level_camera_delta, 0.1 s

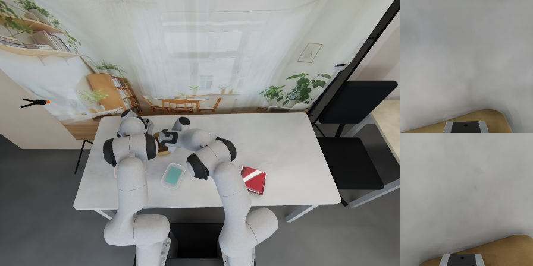R -203 1214 759, -37 93 7, -18 0 -98, 0. L -349 1213 779, 38 92 -8, 18 1 98, 0. Camera 1255, -1 82 57, 100 1 0

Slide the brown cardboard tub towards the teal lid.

R507503498500500500500 L499504504501501500500
